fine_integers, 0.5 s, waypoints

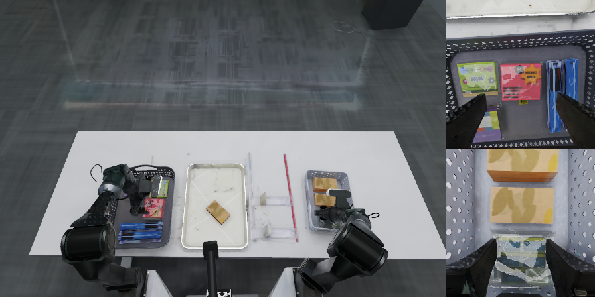R 234 -439 40, 39 -5 -92, -10 -99 1, 63. L 271 275 115, -1 -15 -99, -100 4 1, 89. Camera -84 -18 1031, 54 0 -84, -1 -100 -1
23433,-43938,3961,30423,-1545,6152,6341,27146,27485,11531,20982,-21738,1562,8941

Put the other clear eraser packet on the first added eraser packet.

23429,-43936,3971,30422,-1545,6151,7841,27139,27475,11514,20978,-21732,1564,8876
